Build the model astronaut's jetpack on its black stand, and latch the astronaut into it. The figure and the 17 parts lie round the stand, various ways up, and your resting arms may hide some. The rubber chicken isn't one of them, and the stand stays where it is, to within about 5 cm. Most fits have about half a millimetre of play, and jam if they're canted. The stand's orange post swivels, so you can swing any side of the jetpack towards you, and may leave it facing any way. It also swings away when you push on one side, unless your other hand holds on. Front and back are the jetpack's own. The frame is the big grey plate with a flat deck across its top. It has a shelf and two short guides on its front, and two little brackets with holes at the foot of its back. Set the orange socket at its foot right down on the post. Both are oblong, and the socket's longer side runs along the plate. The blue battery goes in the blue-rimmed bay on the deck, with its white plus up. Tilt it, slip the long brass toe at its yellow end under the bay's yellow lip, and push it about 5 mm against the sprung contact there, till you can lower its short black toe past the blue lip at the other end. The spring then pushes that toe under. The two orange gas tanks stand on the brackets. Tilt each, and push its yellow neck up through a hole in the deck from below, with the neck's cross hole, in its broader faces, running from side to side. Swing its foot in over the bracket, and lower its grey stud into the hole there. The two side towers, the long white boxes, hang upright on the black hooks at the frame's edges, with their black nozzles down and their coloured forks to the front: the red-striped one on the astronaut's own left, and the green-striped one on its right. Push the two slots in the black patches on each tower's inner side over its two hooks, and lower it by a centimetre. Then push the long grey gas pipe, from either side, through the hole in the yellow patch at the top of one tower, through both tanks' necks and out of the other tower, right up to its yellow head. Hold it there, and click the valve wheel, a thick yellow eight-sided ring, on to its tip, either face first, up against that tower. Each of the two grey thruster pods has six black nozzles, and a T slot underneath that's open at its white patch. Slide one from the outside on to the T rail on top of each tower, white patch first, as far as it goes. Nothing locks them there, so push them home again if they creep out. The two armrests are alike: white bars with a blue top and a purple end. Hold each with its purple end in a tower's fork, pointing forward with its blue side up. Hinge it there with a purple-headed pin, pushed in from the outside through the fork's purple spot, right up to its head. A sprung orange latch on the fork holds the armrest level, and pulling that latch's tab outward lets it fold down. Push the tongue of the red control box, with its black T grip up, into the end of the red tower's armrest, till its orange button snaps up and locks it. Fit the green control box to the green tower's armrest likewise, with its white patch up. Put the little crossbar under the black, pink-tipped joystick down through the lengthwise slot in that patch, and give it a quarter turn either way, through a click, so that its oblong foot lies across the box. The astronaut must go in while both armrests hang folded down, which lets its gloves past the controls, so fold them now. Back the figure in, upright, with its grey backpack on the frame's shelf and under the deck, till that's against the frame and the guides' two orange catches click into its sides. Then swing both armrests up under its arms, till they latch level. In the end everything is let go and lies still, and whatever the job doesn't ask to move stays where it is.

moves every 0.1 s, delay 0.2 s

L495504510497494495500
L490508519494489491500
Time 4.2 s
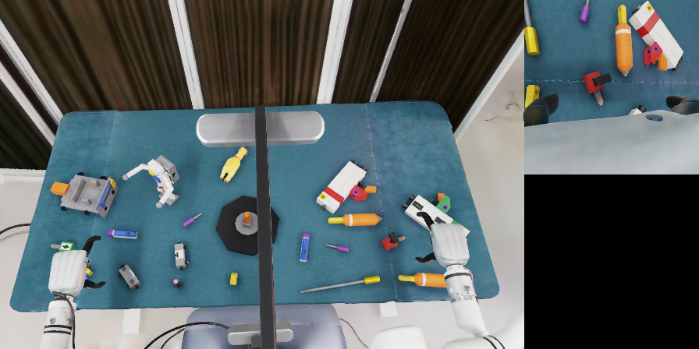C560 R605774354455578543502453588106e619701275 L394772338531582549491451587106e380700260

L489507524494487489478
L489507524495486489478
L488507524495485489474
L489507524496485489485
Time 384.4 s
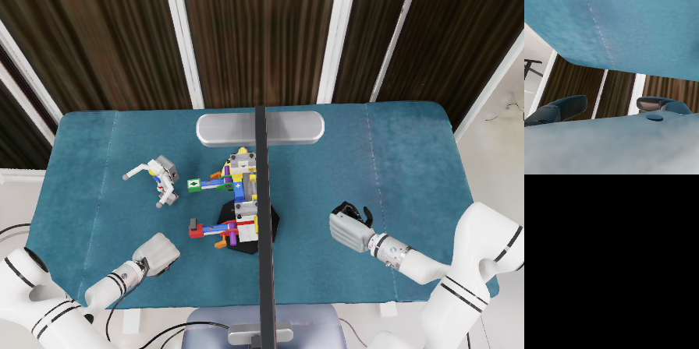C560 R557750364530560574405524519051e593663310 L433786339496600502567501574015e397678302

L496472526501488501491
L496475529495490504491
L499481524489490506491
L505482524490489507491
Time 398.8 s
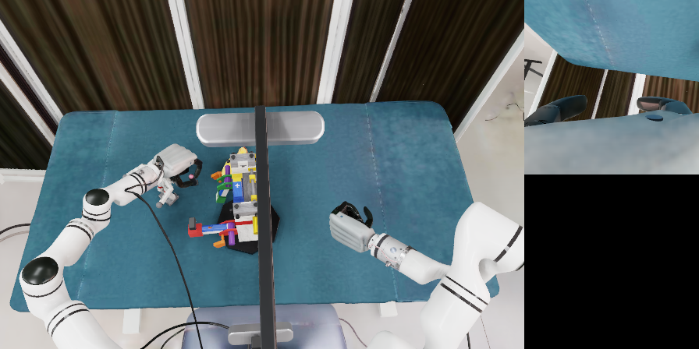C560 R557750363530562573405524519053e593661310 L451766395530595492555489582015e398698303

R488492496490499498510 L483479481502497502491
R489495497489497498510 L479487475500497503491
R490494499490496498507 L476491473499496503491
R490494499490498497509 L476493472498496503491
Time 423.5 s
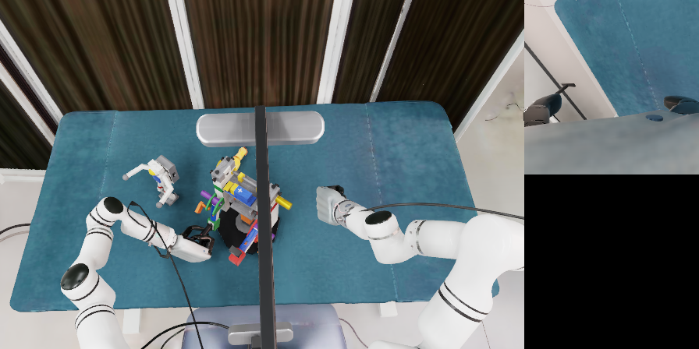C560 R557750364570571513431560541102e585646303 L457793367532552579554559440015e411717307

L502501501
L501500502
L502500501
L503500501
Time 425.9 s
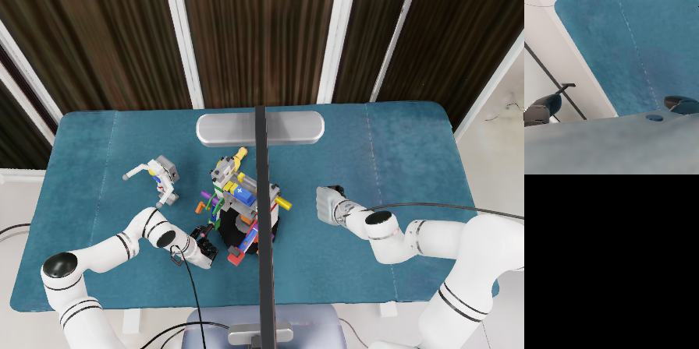C560 R557750364570571513431560541102e585646303 L458794368526535590492594466015e406704308

L502500499512509516491
L502500499511509516491
L502500499511509516491
L502500500512508516491
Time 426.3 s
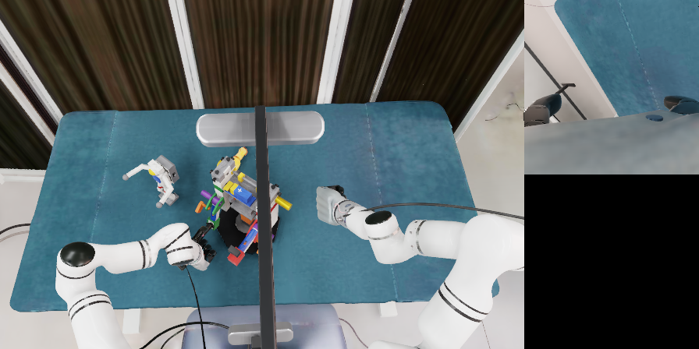C560 R557750364570571513431560541102e585646303 L458793369527527592468593482015e412702313

L503501499512508516491
L503501499511508516491
L502501499511508516491
L502501500511508516491
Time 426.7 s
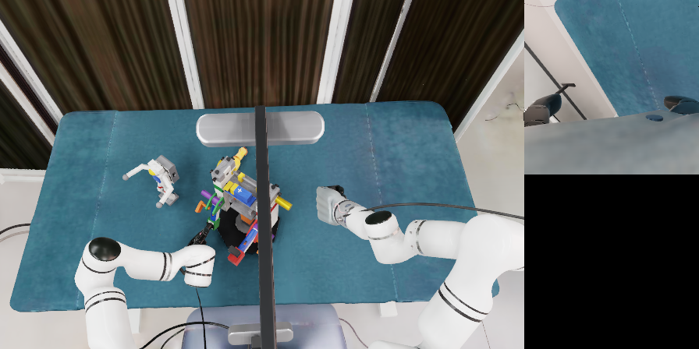C560 R557750364570571513431560541102e585646303 L458793368531519593447585500015e421706316

L502501500507505510491
L501501500503502503491
hold
hold
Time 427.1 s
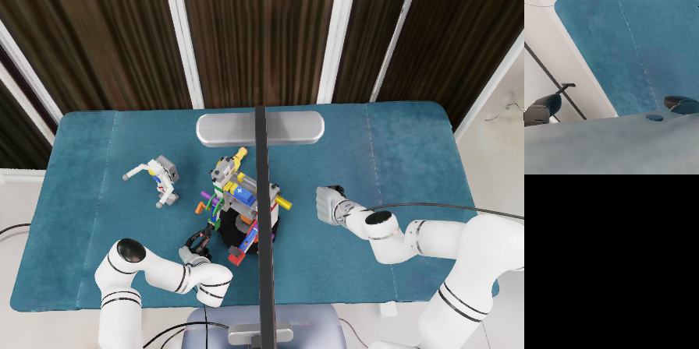C560 R557750364570571513431560541102e585646303 L459794368535515593434574513015e430711318

hold
hold
L498500506500506500491
L495501512500511500491
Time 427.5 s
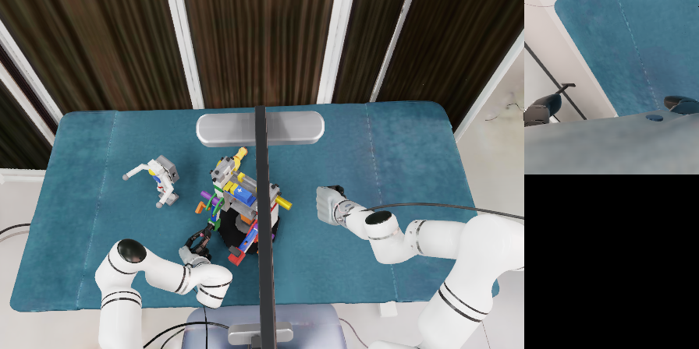C560 R557750364570571513431560541102e585646303 L459794368535515593434574513015e429711318

L496499510500507500491
L497499508500506499491
L498500509500508499491
L497499510501508500491
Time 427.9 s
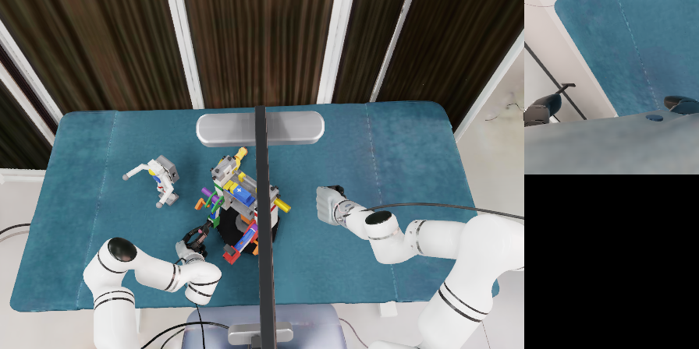C560 R557750364570571513431560541102e585646303 L457794371544515588436574520015e425708317

L498499506500505500491
L499499506500504500491
L499499507500505500491
L498499508500507500491
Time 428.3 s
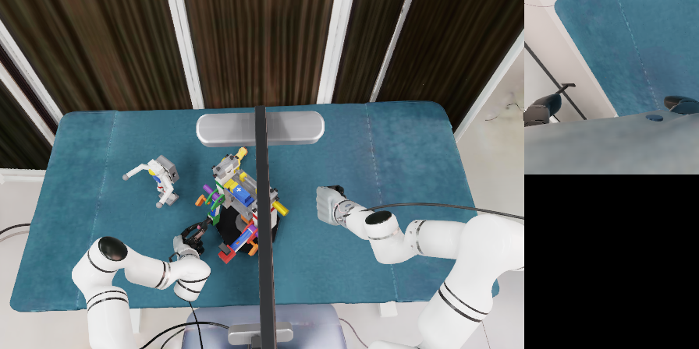C560 R557750364570571513431560541102e585646303 L457794374552515584438574526015e421705317

L498499508500507500491
L499499506501504500491
L499499503
hold
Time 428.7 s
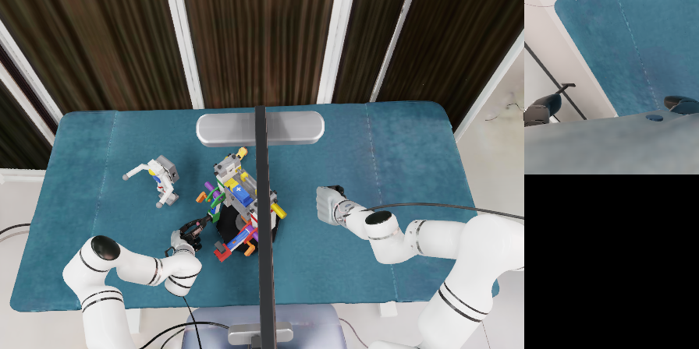C560 R557750364570571513431560541102e585646303 L456794376559515579440574531015e419703316

hold
hold
R486501495498498502500 L500500501500500500533
R472503490496495505500 L500500501500500500533
R465504488495493506500 L500500500500500500520
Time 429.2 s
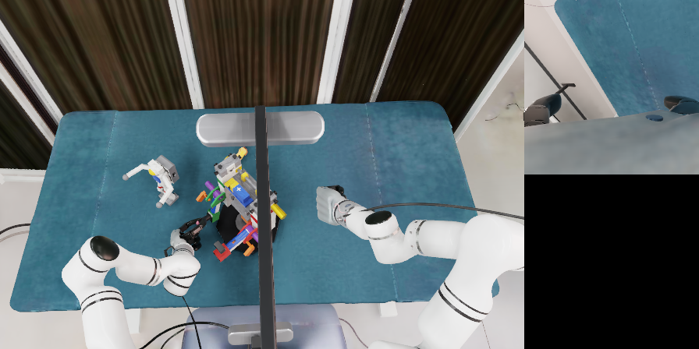C560 R556750363569571513431560541102e585646303 L456794377559514579440574532016e418703316

R466504487495493507500 L494499494500500500506
R466504487495494508500 L489498488
R467503487496494507500 L485499486
R465504488496494508500 L486498486
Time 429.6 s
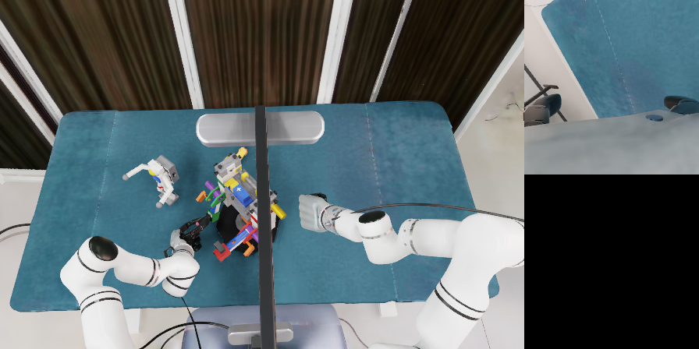C560 R544752358562577514423556531102e583646304 L456794375560514579441574532035e417703316

R465506487496494508500 L487498486
R467507488496494508500 L487498486
R467508489497494508500 L482492484496496503500
R467509489498494508500 L476487480493494506500
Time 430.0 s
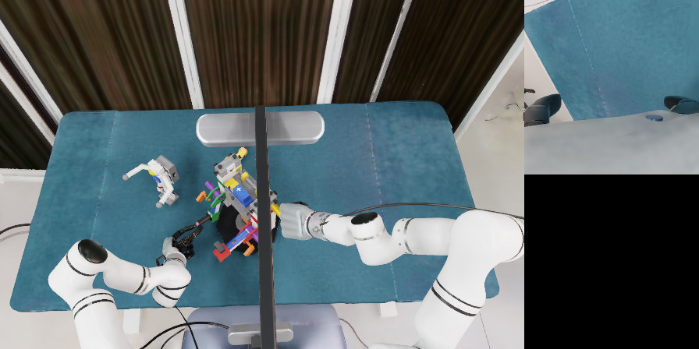C560 R531753353552584514415549521102e582648306 L451793370560514579441574532035e413701314

R468510490498494507500 L477483481493494507500
R469511490498495507500 L480476487494495505500e503464503
R469512492499496507500 L481470492496495503500e501459500
R469513492500496507500 L479467495497496504500
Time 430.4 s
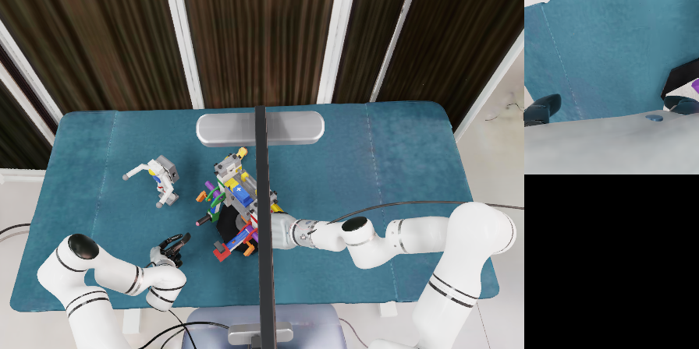C560 R517757348542590514409540513102e584656312 L443788361553525581434572520035e411693314

R481508494500498505500 L486481496498498503500
R482511495498498504500 L489478499497500499500
R477516497497497504500 L487472497494501497500
R471519495496496505500 L481463501495499497500
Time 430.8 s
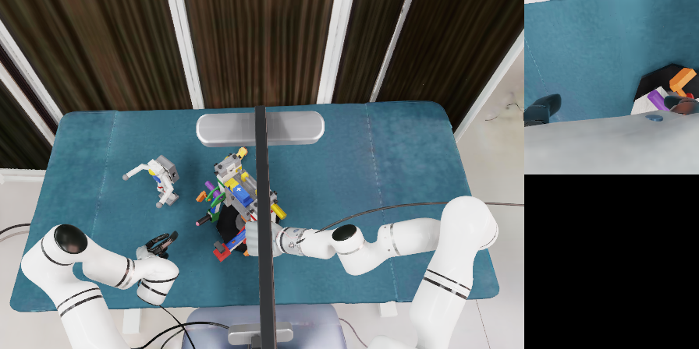C560 R507761345533593515406532508102e585667318 L437779358549532581431571514035e411679312

R482512496497498503500 L489475502498499498500
R492511499 L489475502501503495500
R496513503498500500500 L488473498500507492500
R497515503 L479469500501505492500
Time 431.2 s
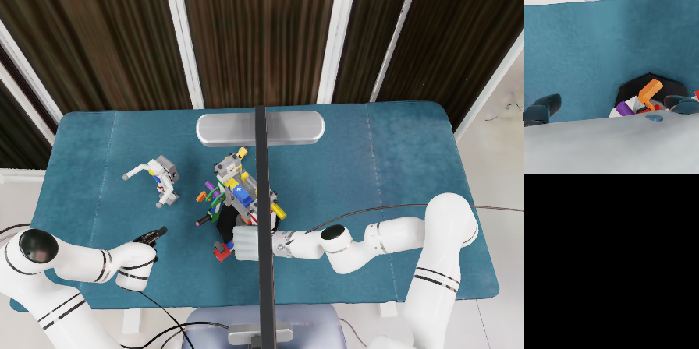C560 R499767344528595512404528504102e582675322 L432768358552534578434574511035e406663303

R498509501 L485480501501501494500
R499504499 L487484500503500496500
L490486497504502497500
L489486498504502497500
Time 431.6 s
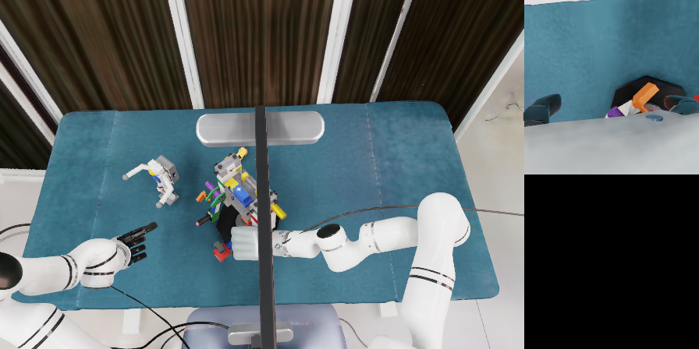C560 R498771345528595510404528504102e580678324 L427759357561528574442580517035e401653290

L493488498503502497500
L494490499502501498500
L494491500502501499500
L494492500
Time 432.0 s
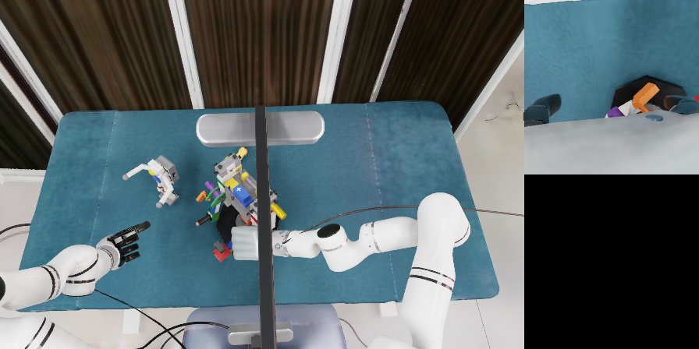C560 R498771345528595510404528504102e580678324 L425754356565522573446581523035e399651284

L494493499502501499500
L495493499
L495494499502501499500
L496496501
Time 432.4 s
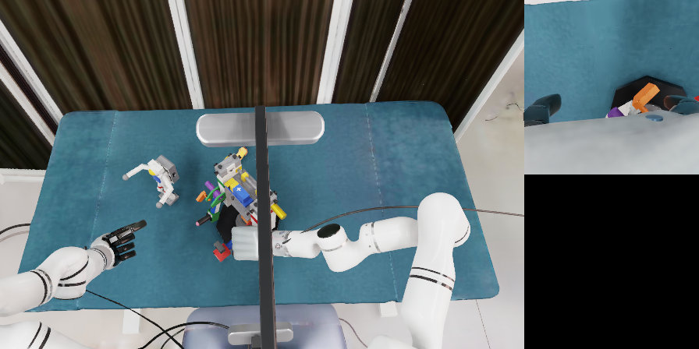C560 R498771345529595510404528504102e580678324 L423751355566520572448581526035e399649280

L497499500
hold
hold
hold
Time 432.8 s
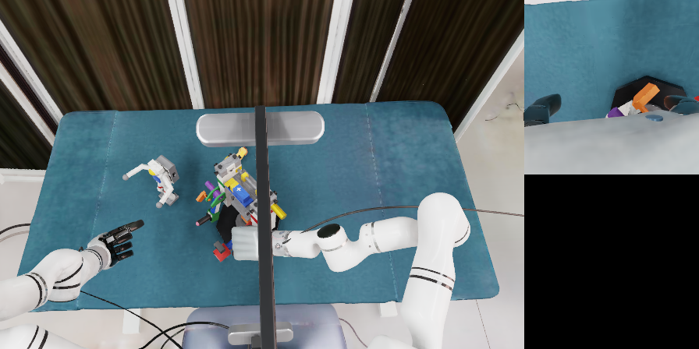C560 R498771345529595510404528504102e580678324 L422750355567518572448581528035e398649278

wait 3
R502506503
R505512506
R507516507
R507516507
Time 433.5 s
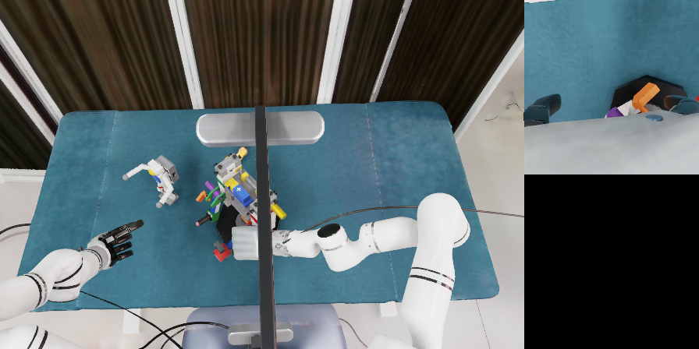C560 R499772346528595511404528503102e581679324 L422750355567518572448581528035e398649278

R505509502
R505503497
R503500494
R504499495
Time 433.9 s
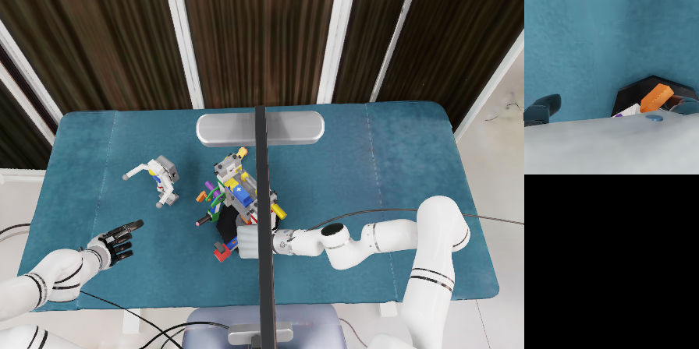C560 R501777348529595510404529504102e582683324 L422750355567518572448581528035e398649278

R502498497
hold
hold
hold
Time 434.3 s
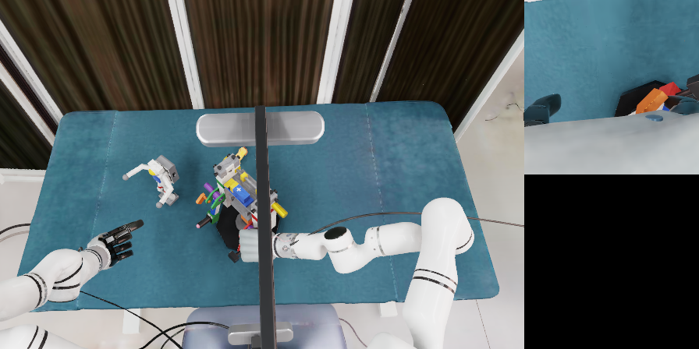C560 R503777346529595510404529503102e584684323 L422750355567518572448581528035e398649278

R496499505
R493499509
R483491508
R473483503
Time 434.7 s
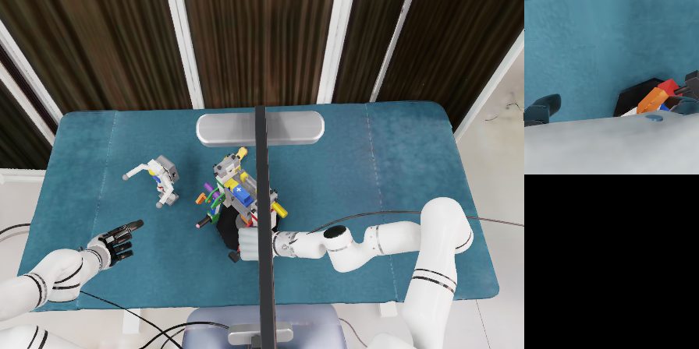C560 R502777347529595510404528504102e583683323 L422750355567518572448581528035e398649278

R480487501
R494495501
hold
hold
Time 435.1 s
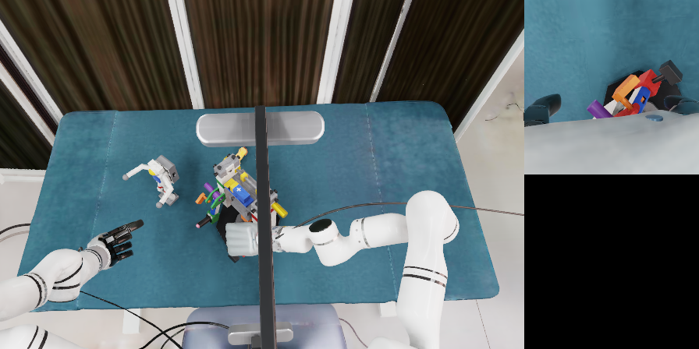C560 R495773348528595510404528503102e576679325 L422750355567518572448581528035e398649278

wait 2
R499486496501500500500 L497494512500497506505
R498472492503499501500 L495488523501495512505
R496473493504498502500 L498486523502497511505
R513483495502501500500 L496499519500498510508
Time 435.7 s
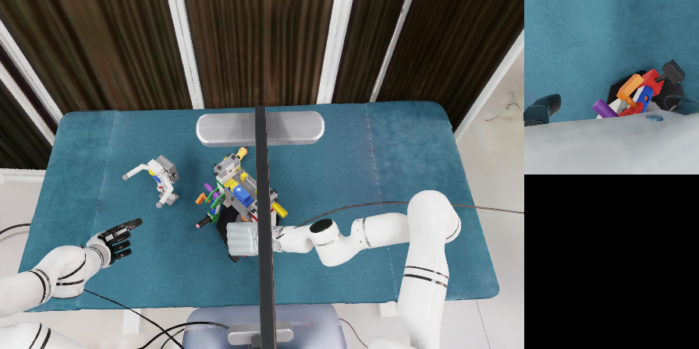C560 R495769347529595511404528504102e577677324 L420749358563522574443578525036e400648281

R529488495501504498500 L493509520498498511507
R535488495501506497500 L494512523497498512505
R522492497501504498500 L497508515498498507500
R523494500499503498500 L498513513498499507507
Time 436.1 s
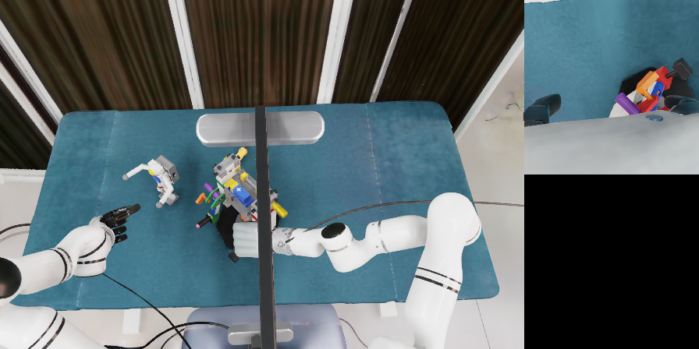C560 R502762345530595513404529507102e582670320 L417749366556533576430568522040e406648289

R530493500497504497500 L494521515497500510507
R537493501496505496500 L495526518496501512505
R522495500498503497500 L497518511497500508500
R522494503499503498500 L499520511500502507505
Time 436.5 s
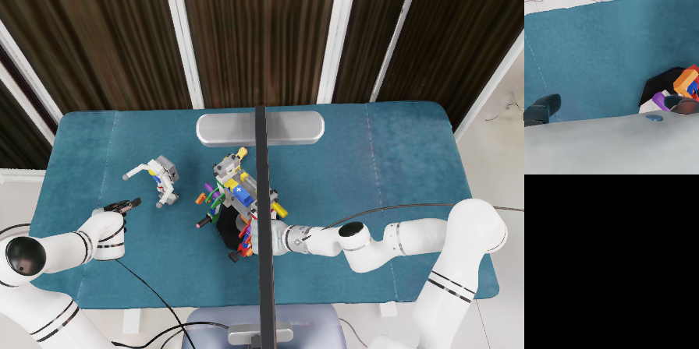C560 R513760345534594509406533511102e587662314 L415755372550542576422560518043e410653298

R529494503500503498500 L496526514502504510505
R537493506500505498500 L496533515501505512500
R523496503499504499500 L498524508500504508500
R522496506501504499500 L500521507502505506500
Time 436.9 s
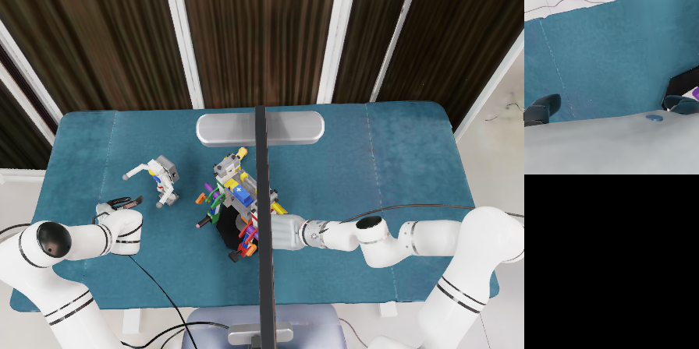C560 R524757346538592506408536515102e588654308 L413763378546548575416550521044e413661307

R527494508503504498500 L498522510506506507500
R536494511504506497500 L498528510506507508500
R523497507502504498500 L499521505503505505500
R521496508503504498500 L500517505504505504500
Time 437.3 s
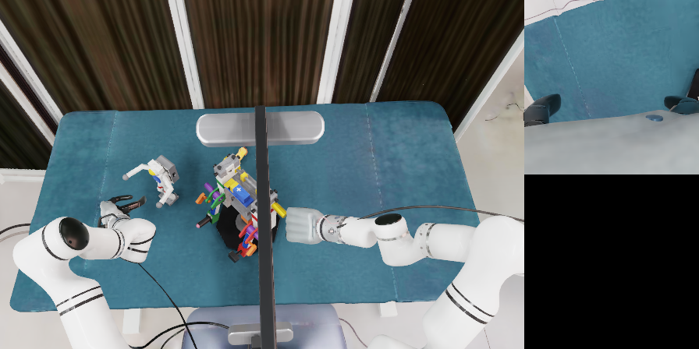C560 R535755350540591506410538522102e591650302 L412771383547548575413540529044e415672313

R526494513505505498500 L501517509507507505500e503528506
R533493516507506497500 L501522508507508506500
R522496510505504498500 L502516504504506504500
R520496512505504498500 L502514505505505503500
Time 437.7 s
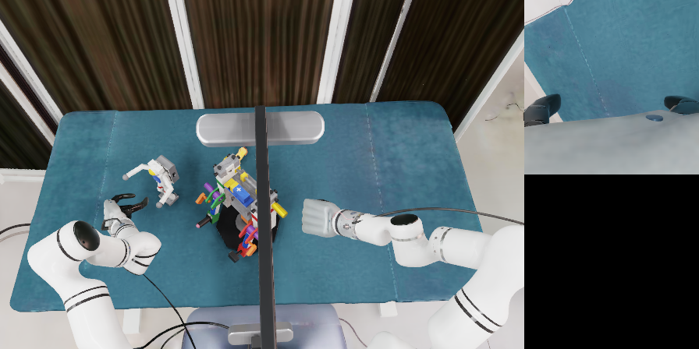C560 R545753355543590509413539530102e595649297 L412778386549544575413531539044e415683316

R522495517507504498500 L503513508508506504500
R524495518508505497500 L503516507508506504500
R517496512506504498500 L503513504505505503500
R507498505502502499500 L505511507507506503500e514523502
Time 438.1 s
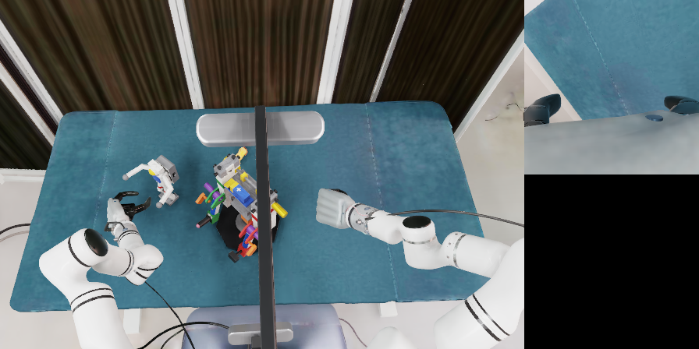C560 R554751361547587514416538539102e600652293 L412782390553540575415522548045e416694316

L507509510509506503500e519527502
L511511509508508504500
L509507506506506503500
L505505504504503502500e515515501
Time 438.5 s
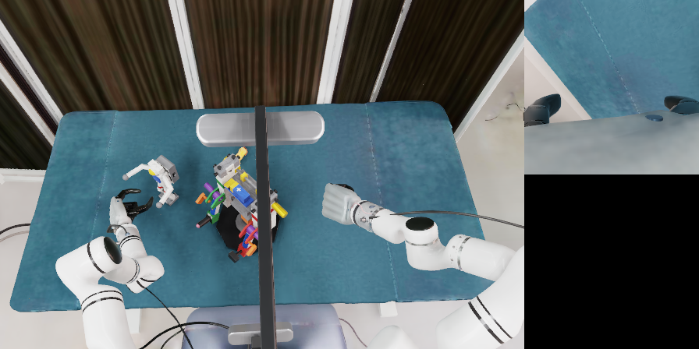C560 R557750363548586515418538543102e602654293 L413786393557533575418513556045e419703316

L506502505505503502500e519513502
L510501506505505503500
L509502505505504502500
L507501505506504502500
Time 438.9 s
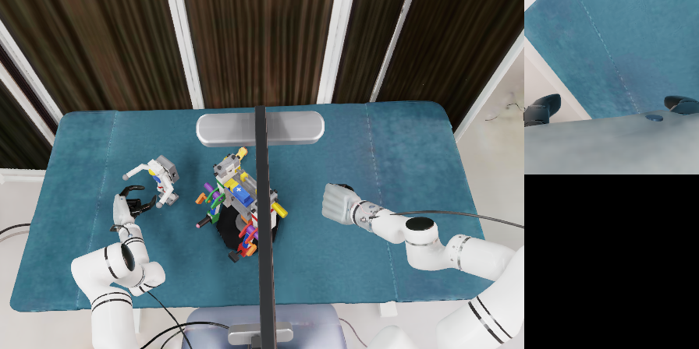C560 R557750363548586516418538543102e602654293 L415787396559529575420506560045e424710316

L505502503504503501500e517514498
L504502501e516507501
L506502501
L504501501
